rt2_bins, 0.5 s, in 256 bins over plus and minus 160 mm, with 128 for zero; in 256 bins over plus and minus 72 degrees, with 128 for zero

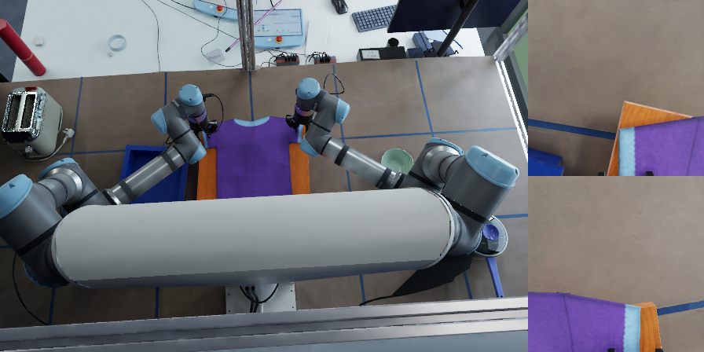R 589 -211 116, 0 0 -100, -21 -98 0, 38. L 592 196 113, -1 0 -100, 14 -99 0, 38. Camera -192 -11 1624, 36 -2 -93, -7 -100 -1

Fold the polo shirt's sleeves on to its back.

0 128 128 128 128 128 128 254 128 129 129 128 128 128 255
